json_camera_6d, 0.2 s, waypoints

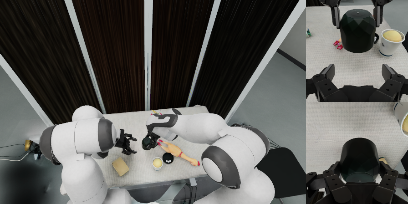R -36 271 1012, -52 65 55, 16 71 -69, 67. L -120 307 1039, 82 37 44, 7 70 -71, 85. Camera 1071, 3 -71 -71
{"right": {"position": [-0.036, 0.271, 1.012], "rotation": [0.838, 0.267, 0.476, 0.165, 0.707, -0.687], "gripper": 0.067}, "left": {"position": [-0.120, 0.307, 1.039], "rotation": [0.567, -0.612, -0.552, 0.067, 0.702, -0.709], "gripper": 0.085}}

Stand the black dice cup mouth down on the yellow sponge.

{"right": {"position": [-0.050, 0.267, 1.024], "rotation": [0.848, 0.297, 0.439, 0.112, 0.708, -0.697], "gripper": 0.035}, "left": {"position": [-0.117, 0.293, 1.042], "rotation": [0.527, -0.636, -0.564, 0.110, 0.709, -0.696], "gripper": 0.085}}
